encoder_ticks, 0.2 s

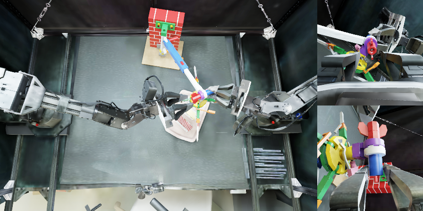R joints 32 -53 65 -80 51 20, 30 -198 265, 34 90 -27, 34 14 93, 18. L joints -11 15 18 -47 -44 2, -1 -116 259, 32 -95 -1, -77 -26 59, 36. Camera -165 -10 877, 23 -1 -97, -1 -100 1
2409,1443,2793,1132,2633,2277,18,1928,2216,2254,1514,1552,2069,36

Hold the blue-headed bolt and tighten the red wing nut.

2422,1462,2791,1118,2642,2302,0,1928,2216,2254,1514,1552,2069,37
